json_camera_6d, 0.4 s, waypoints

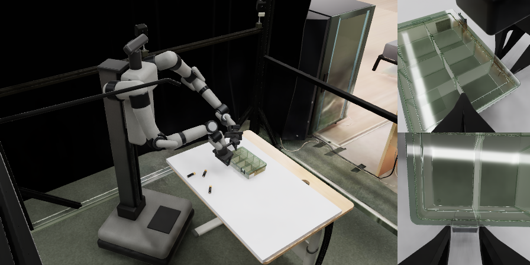R 147 162 1984, 24 68 69, 60 45 -66, 30. L 206 89 2034, 12 89 -44, -99 8 -10, 0. Camera 1282, 0 -83 -56
{"right": {"position": [0.147, 0.162, 1.984], "rotation": [0.759, -0.578, 0.301, 0.604, 0.450, -0.658], "gripper": 0.030}, "left": {"position": [0.206, 0.089, 2.034], "rotation": [0.057, -0.448, -0.892, -0.992, 0.078, -0.102], "gripper": 0.000}}

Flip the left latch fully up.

{"right": {"position": [0.133, 0.163, 1.975], "rotation": [0.701, -0.695, 0.161, 0.601, 0.454, -0.658], "gripper": 0.054}, "left": {"position": [0.203, 0.092, 2.037], "rotation": [0.067, -0.434, -0.899, -0.992, 0.070, -0.108], "gripper": 0.000}}
